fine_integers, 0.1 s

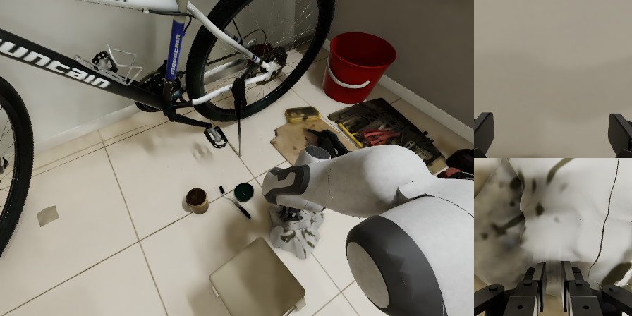R 428 -393 42, -8 21 -97, -99 11 10, 13. L 330 306 303, -1 0 -100, -100 0 1, 85. Camera 207 -72 903, 50 -28 -82, -48 -87 0
42778,-39319,4196,-20178,22760,3200,1277,33000,30596,30268,22137,-22207,-83,8493

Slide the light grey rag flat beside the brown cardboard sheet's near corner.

44770,-38176,8964,-17697,24787,2743,1654,32998,30596,30265,22137,-22207,-84,8492
